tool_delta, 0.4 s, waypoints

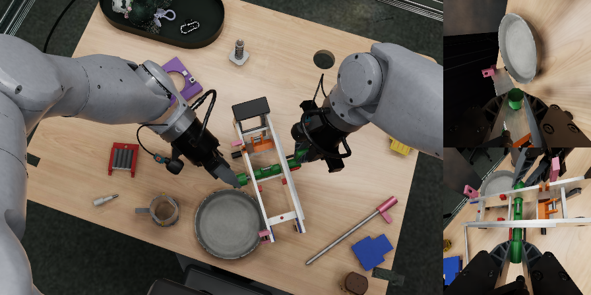R 149 851 234, -35 91 -24, -29 13 95, 10. L 32 878 197, 67 50 -55, -17 82 54, 24. Camera 937, 0 96 29, 100 0 0

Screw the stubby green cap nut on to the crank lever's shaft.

R502500501500500500490 L501499498500500500476
